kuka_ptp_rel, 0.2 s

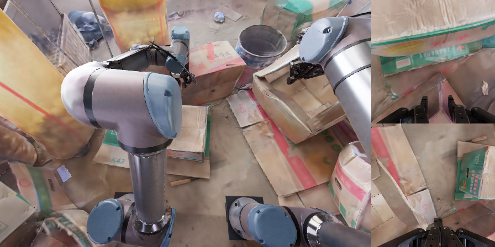R joints -93 -83 -100 -79 99 1, 472 -366 505, 14 14 -98, 3 99 15, 0. L joints -96 -126 -83 -63 90 12, 665 47 236, -3 1 -100, 30 95 0, 37. Camera 82 0 945, 42 3 -91, 3 -100 -1

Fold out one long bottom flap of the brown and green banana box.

R: GRIP(0.0)
L: PTP_REL {A1 0.00, A2 -0.22, A3 0.38, A4 -0.18, A5 0.01, A6 0.00}
L: GRIP(36.4)
